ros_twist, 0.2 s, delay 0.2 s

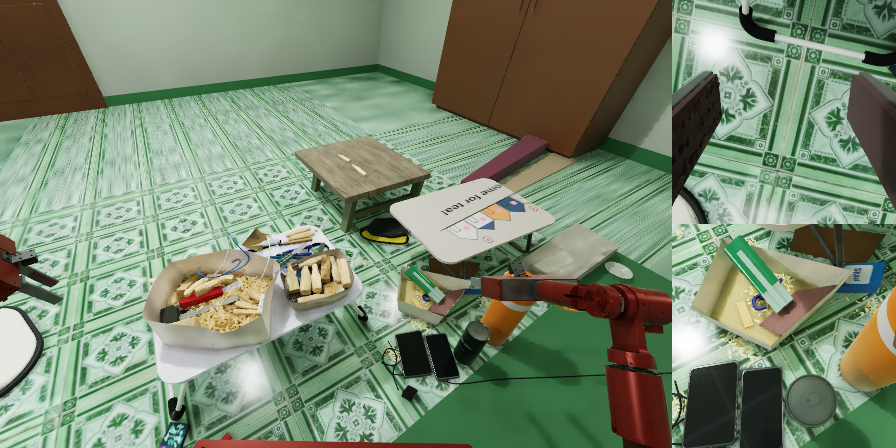R 593 -404 151, 71 1 -71, 2 -100 1, 94. L 508 639 203, 23 -19 -96, -74 -68 -4, 52. Base. Camera 106 -1 737, 77 1 -64, 1 -100 1

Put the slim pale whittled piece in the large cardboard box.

right_twist: {linear: {x: 0.000, y: 0.000, z: 0.000}, angular: {x: 0.00, y: 0.00, z: 0.00}}
right_gripper: {position: 0.094}
left_twist: {linear: {x: 0.000, y: 0.000, z: 0.000}, angular: {x: 0.00, y: 0.00, z: 0.00}}
left_gripper: {position: 0.050}
cmd_vel: {linear: {x: 0.049, y: 0.004}, angular: {z: -0.10}}
